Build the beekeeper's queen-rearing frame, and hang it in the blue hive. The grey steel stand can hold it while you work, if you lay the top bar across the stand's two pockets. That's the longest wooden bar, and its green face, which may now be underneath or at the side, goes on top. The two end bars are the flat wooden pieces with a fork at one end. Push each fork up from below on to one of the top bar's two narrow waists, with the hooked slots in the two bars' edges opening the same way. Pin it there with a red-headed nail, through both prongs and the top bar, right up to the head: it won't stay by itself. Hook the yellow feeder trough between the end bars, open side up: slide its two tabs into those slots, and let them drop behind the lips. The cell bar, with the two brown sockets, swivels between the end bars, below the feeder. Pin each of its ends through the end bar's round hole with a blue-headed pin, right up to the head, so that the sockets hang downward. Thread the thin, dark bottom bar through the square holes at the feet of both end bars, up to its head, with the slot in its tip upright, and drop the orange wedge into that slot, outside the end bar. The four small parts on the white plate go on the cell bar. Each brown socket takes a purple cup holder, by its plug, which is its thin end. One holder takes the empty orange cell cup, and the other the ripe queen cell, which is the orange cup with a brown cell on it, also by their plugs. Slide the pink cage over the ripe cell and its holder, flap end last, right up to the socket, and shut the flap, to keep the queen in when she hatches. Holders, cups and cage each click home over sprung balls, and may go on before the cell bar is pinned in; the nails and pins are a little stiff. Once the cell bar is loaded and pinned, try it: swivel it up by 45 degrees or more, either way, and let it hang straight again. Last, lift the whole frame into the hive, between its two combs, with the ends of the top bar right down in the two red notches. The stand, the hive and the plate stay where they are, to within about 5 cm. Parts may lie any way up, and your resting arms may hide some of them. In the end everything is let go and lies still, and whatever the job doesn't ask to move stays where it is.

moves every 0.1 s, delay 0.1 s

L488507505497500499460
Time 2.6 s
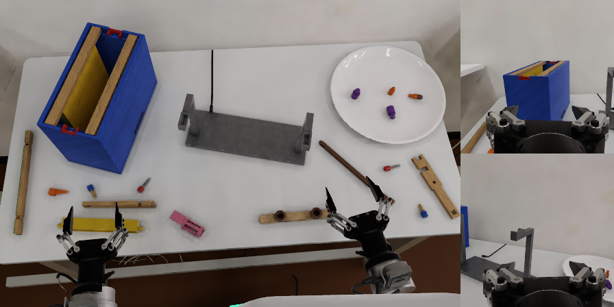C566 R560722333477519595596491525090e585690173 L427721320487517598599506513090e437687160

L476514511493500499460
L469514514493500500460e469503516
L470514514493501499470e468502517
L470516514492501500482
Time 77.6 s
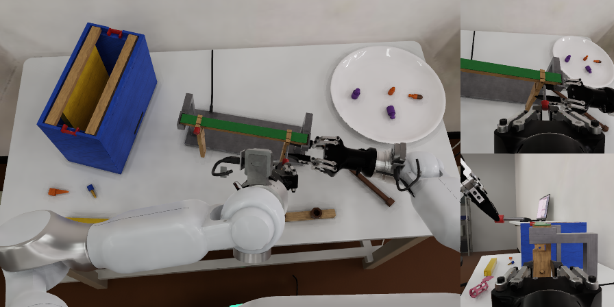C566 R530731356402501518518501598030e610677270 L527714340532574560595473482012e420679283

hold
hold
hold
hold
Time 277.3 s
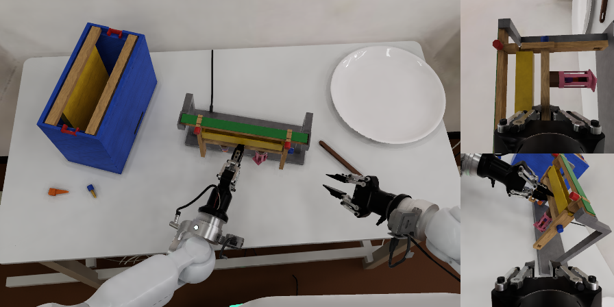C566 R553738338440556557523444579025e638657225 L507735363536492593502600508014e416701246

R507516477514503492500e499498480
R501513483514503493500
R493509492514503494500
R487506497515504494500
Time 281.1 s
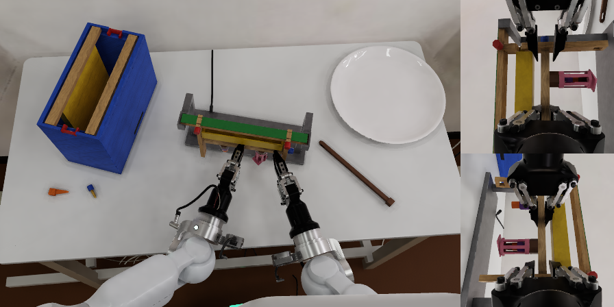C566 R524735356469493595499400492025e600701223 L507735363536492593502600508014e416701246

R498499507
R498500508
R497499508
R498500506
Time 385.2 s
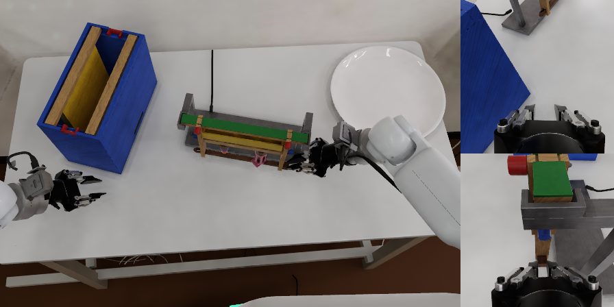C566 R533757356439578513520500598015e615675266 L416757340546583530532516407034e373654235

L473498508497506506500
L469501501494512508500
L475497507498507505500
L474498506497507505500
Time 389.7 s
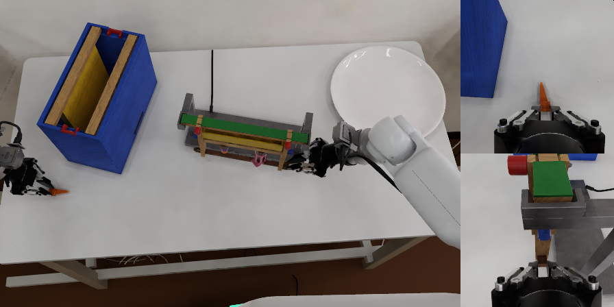C566 R533757356439578513520500598015e615675266 L385769341526597497488501401016e383658260

L500499501500500500485
L500500500500500500485
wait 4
L501484500
L502469500501501501490
L513472501507505504490
L527485497512510507490
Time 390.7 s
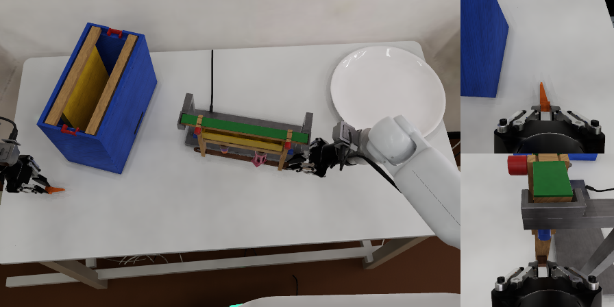C566 R533757356439578513520500598015e615675266 L385762341524597499487502401016e380654257

L538496490513513507490
L540498489512513507490
L537498489512513508490
L537497491513513508490
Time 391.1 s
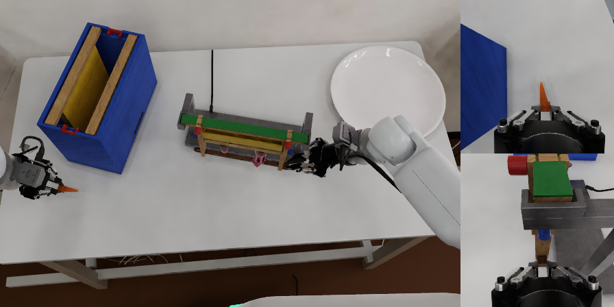C566 R533757356439578513520500598015e615675266 L396759340512598515471518406016e374648245

L536498489513512507490
L536499489512512507490
L535499488512512508490
L536498489512512507490
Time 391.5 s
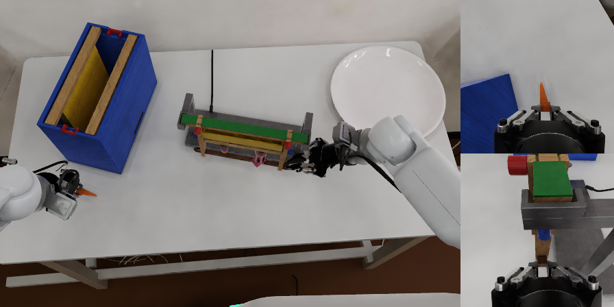C566 R533757356439578513520500598015e615675266 L408758338503594533453530417016e372646239

L536499488512512507490
L534498490513511508490
L535499488512511507490
L535499488512511507490
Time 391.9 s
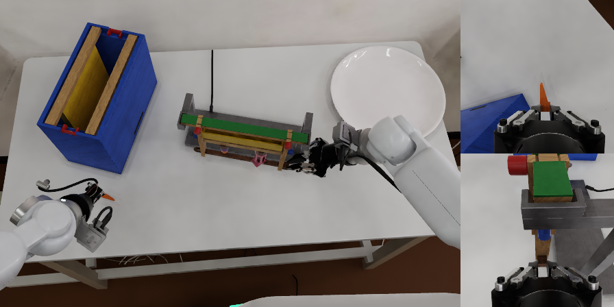C566 R533757356439578513520500598015e615675266 L420757336497586551437538432016e371647236

L535499489512511508490e504515498
L536500489512512507490e505518499
L535500490512511507490
L532500490512510508490
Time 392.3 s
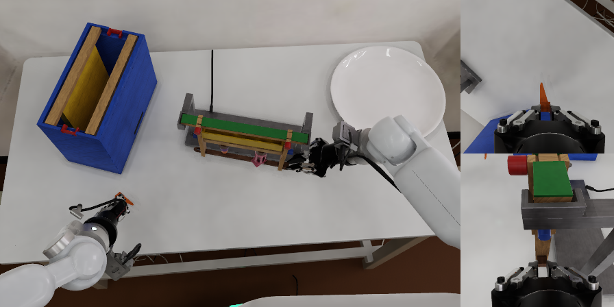C566 R533757356439578513520500598015e615675266 L433755334496574567422540452016e373652236

L534500490511511507490
L532500493511511508490
L530497502512510509490e510525500
L530496508511510509490e512527499
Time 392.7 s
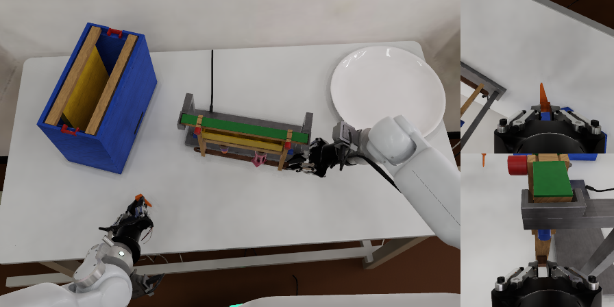C566 R533757356439578513520500598015e615675266 L448753333500558581409535475016e376660239

L524494517510509509490
L522492523510509509490
L514494518507506506490
L514494518507506507490e508513503
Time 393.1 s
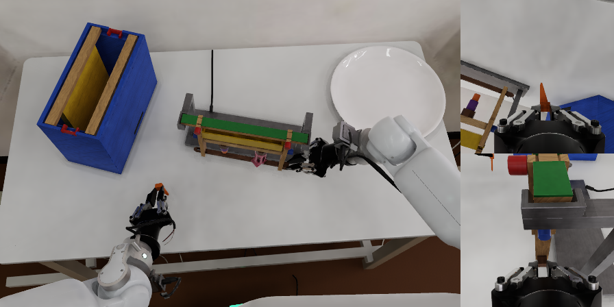C566 R533757356439578513520500598015e615675266 L458750341505548588404526491016e381668242

L519492522509508509490e511516504
L515494518507506506490
L512495517507505506490
L515493520508506507490
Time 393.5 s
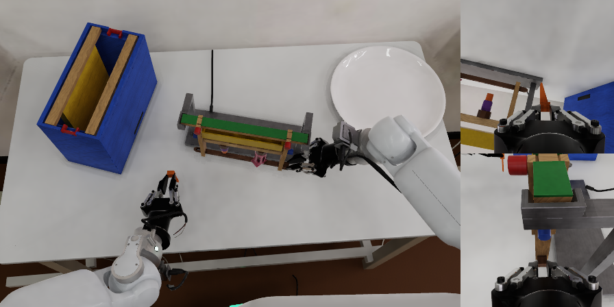C566 R533757356439578513520500598015e615675266 L464747347509539592401517502016e384673244

L517493518507506506490
L507497511504504504490
L506498508503503504490
L507497509503503504490e505506501
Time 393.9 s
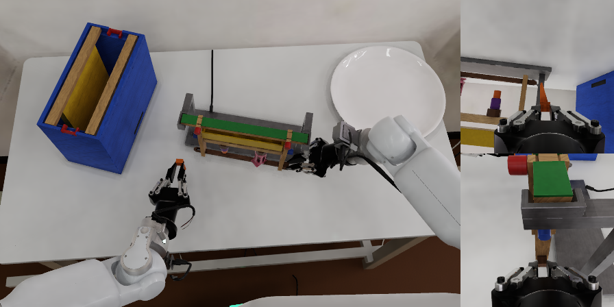C566 R533757356439578513520500598015e615675266 L469745353513532594401508511016e387675248

L509496510504503503490e505507501
L505498508503502503490
L505500506502502502490
L505498506502502502490
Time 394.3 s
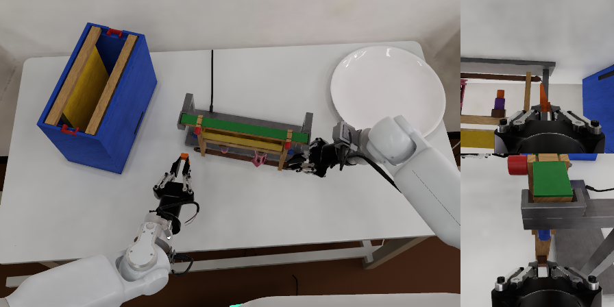C566 R533757356439578513520500598015e615675266 L472743356515529594401504514016e388677249

L504497506503502502490
L505498506503502502490
L504499505502502502490
L502499503
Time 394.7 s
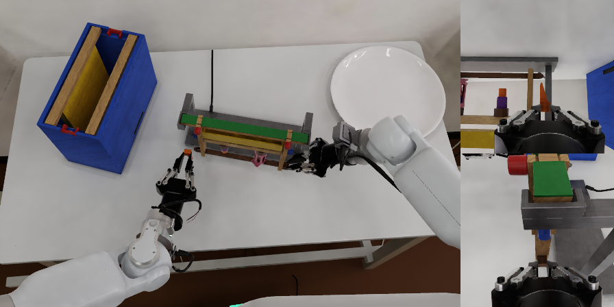C566 R533757356439578513520500598015e615675266 L474742359517526595401501517016e389677250

hold
hold
hold
L501502507501500500490
L502503512502500499490
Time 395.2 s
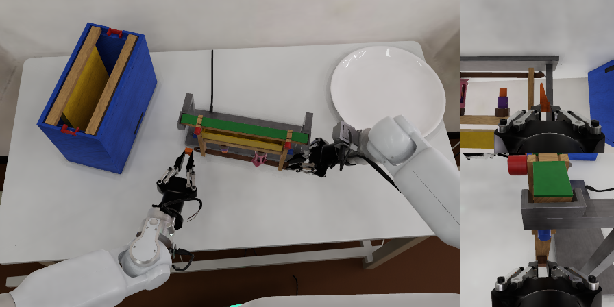C566 R533757356439578513520500598015e615675266 L474742359517526595402500518016e390677250

L502502512502499499490
L501501511502499500490
L502500510
L501501509502499499490
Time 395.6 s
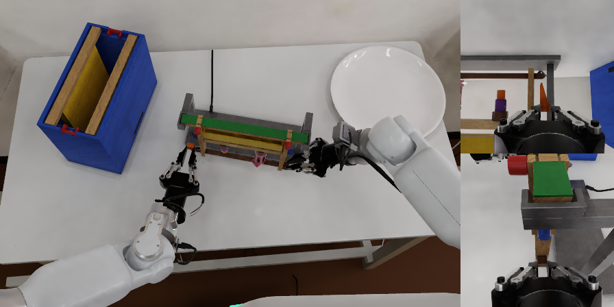C566 R533757356439578513520500598015e615675266 L475744363517524596402500518016e392679252

L501500507
L502501506
L502501506
L503500506e504506498
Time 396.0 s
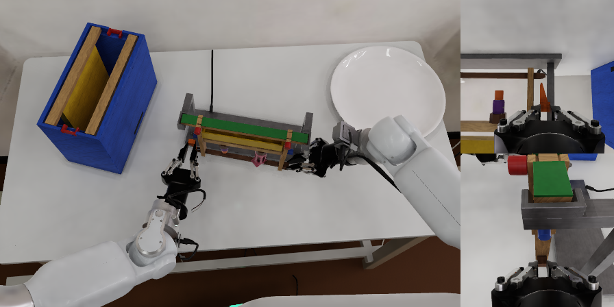C566 R533757356439578513520500598015e615675266 L476744366517522596401501517016e394681253

L501500504e502505497
hold
hold
hold
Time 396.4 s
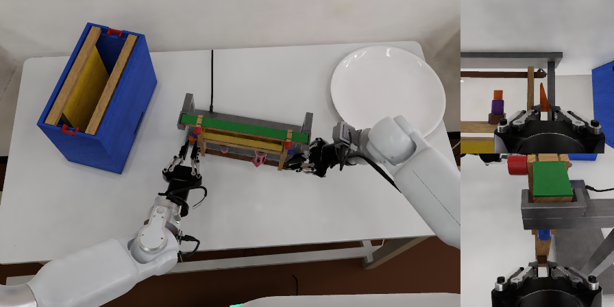C566 R533757356439578513520500598015e615675266 L476744368517522596401501517016e395682253

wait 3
L501502500
L501503500
L501505500
L501506500
L501507500
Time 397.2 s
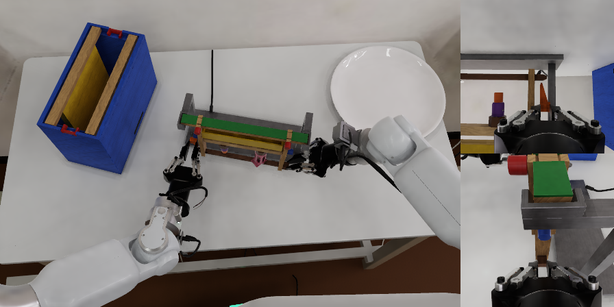C566 R533757356439578513520500598015e615675266 L476745368516522596401501517016e396683253

L501507499
L501509499
L500511498
L500510497
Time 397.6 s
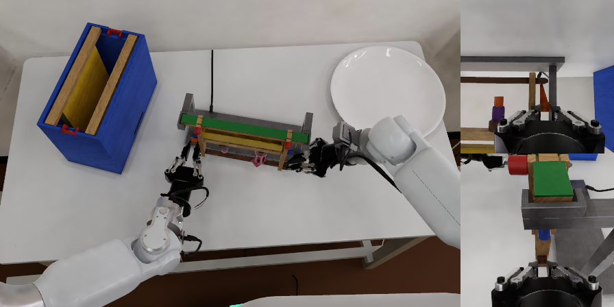C566 R533757355439578513520500598015e615675266 L477747368517521596401501517016e397684254

L500506498e501505494
L500503498e501504494
L499503498
L500502499
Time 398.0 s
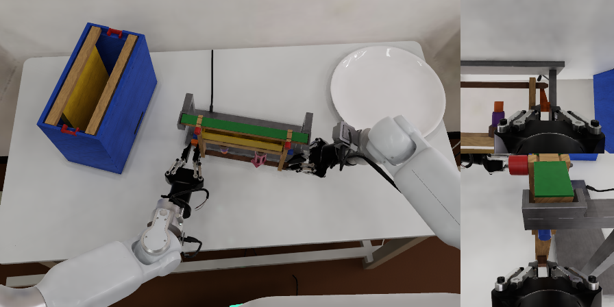C566 R533757355439578512520500598015e615675266 L477749368517521596401501517016e398685252

L500502499
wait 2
L500501499500500500514
L500501499500500500507
L500501500500500500505
hold
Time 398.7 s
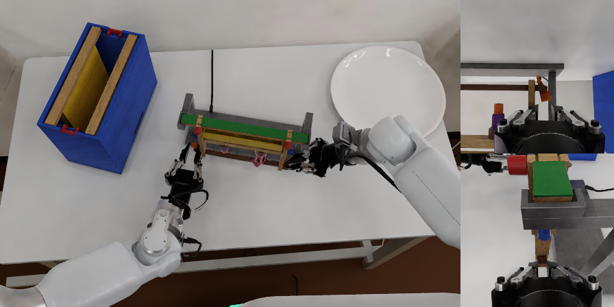C566 R533757356439578513520500598015e615675266 L476750367516522596401501517024e398685252

L501498501
L501498501
hold
hold
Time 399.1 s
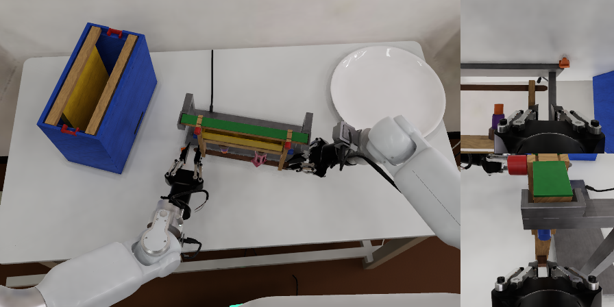C566 R533757356439578513520500598015e615675266 L476750367516522596401501517023e397685252

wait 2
L497497491
L493495482
L487497475498499500500
L483499473497498500500
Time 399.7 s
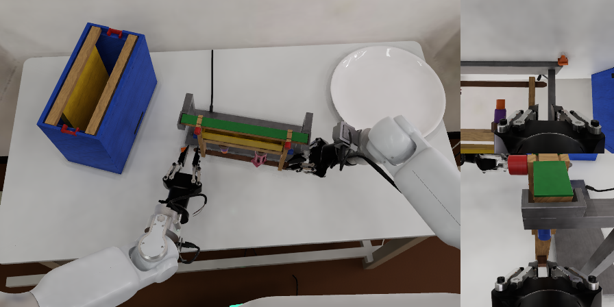C566 R533757355439578513520500598015e615675266 L475748363516522596401501517023e396684250

L488506488493492500511
L494515502488487501511e511512500
L501512509489488500508e517516505
L497510508491489499500
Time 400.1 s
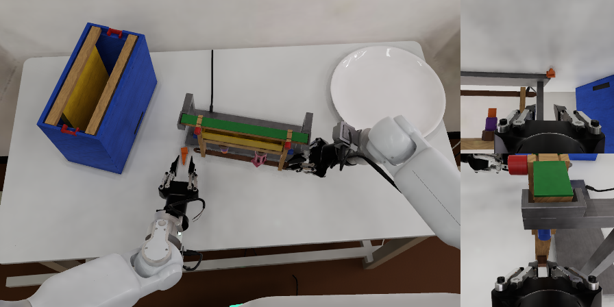C566 R533757355439578513520500598015e615675266 L471752360504533594400501504033e395685248

L495510506492491500500
L497505505496495500500
L496504505497496501500
L494508503496494501500
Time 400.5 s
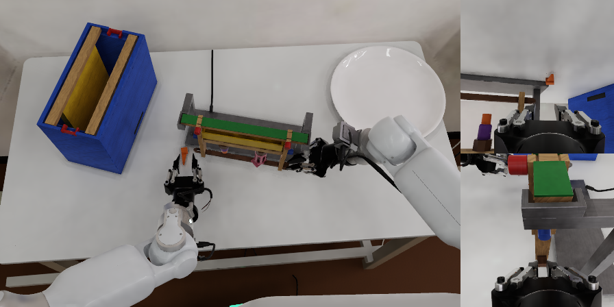C566 R533757355439578513520500598015e615675266 L470756362494543590400501493034e400689251

L497506505496494500500
L496506505495494500500
L495506505495494501500
L496504504497496501500
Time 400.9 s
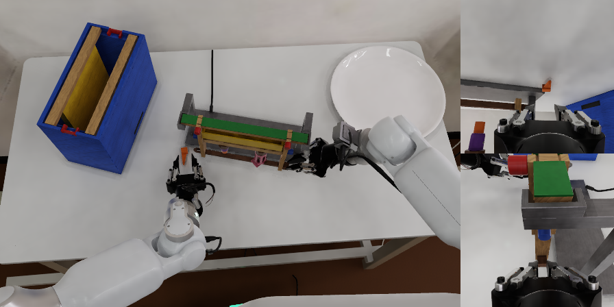C566 R533757355439578513520500598015e615675266 L470758363488548587401501486034e403690252

L497503502
L496502501
L496501500
L497501500
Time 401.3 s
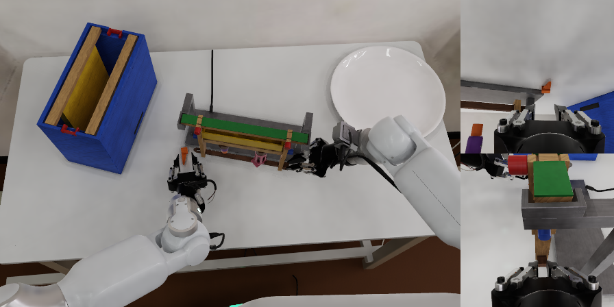C566 R533757355439578513520500598015e615675266 L470759364486549586401500484034e405691253

L497501500
L498500500
L498500500
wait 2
L498509504
L498517508
L499517507499501500500
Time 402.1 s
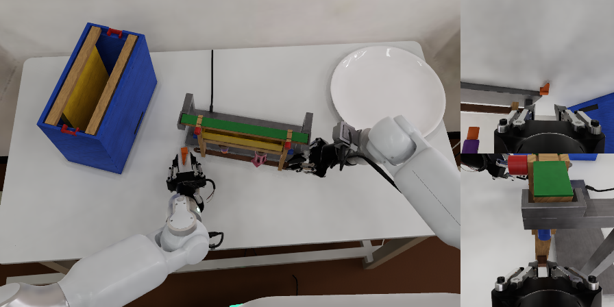C566 R533757355439578513520500598015e615675266 L469761365486549586401500483034e405691254

L499513506
L499510507
L500509506
L501508505
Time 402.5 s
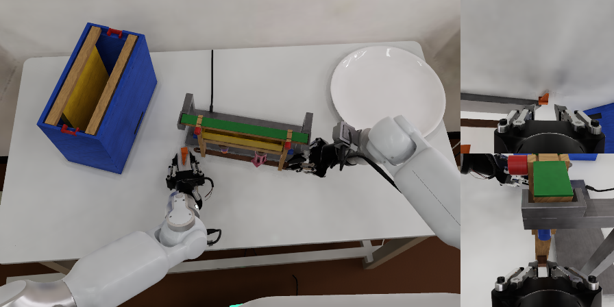C566 R533757355439578513520500598015e615675266 L468766368486550585401500484034e407692255

L500506505
L501505506
L501504506
L501504506
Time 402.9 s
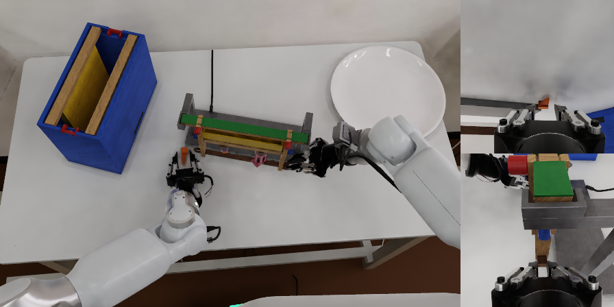C566 R533757355439578513520500598015e615675266 L467768370486550585401500484034e409693256

L500502503
hold
hold
L502500500
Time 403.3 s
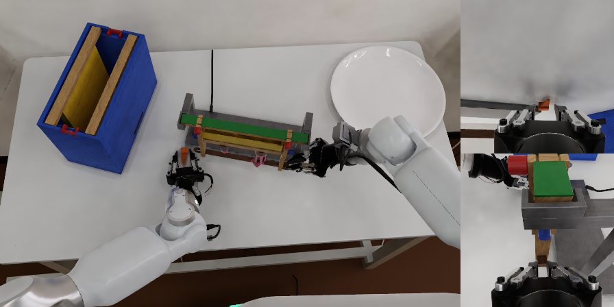C566 R533757355439578513520500598015e615675266 L467769371486550585401500484034e409693256

hold
L501500500500501500466
L501500500500501500466
L500500500500500500478
L500500500500500500485
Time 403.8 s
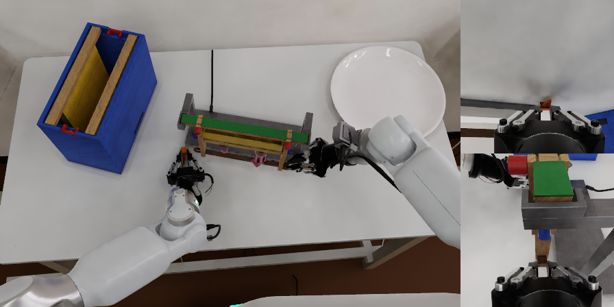C566 R533757355439578513520500598015e615675266 L468769371487550586401500485016e409693256

L500500500500500500485
L500500500500500500485
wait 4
L500485499
L499470499500500499490
L496471497504497491490
L492481492506494485490
